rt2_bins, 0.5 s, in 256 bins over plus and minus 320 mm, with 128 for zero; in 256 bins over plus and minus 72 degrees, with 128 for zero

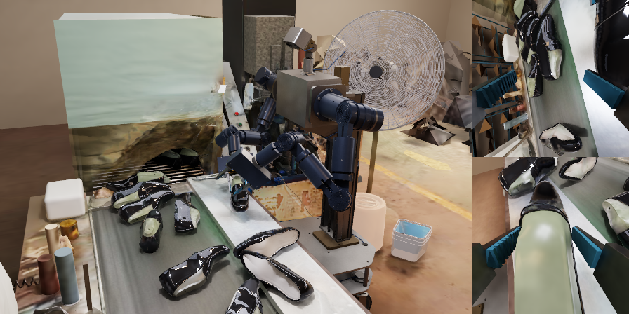R 375 123 88, 20 78 -59, 94 -33 -12, 64. L 463 239 166, 56 -49 -67, -68 19 -71, 92. Camera 948 1678 836, -32 -88 -34, -94 34 0

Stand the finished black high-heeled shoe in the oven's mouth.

0 134 92 131 128 128 74 193 135 125 120 128 128 128 0
